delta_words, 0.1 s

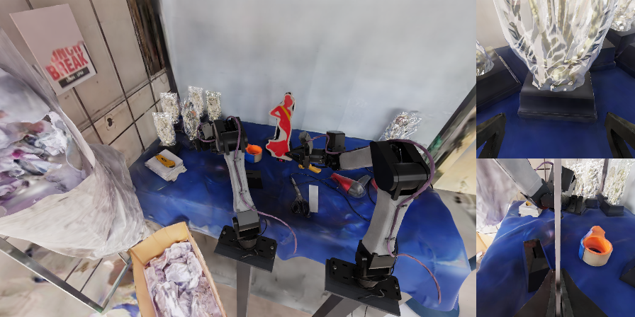R 213 584 688, -90 22 37, 39 1 92, 3. L -194 692 929, -64 36 68, 73 2 68, 89. Camera 765, 0 66 75, 100 0 0

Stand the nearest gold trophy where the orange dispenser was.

R right 0 tipaway 0 close 3 L left 9 up 12 away 11 tipaway 3 cw 1 tipleft 1 open 1
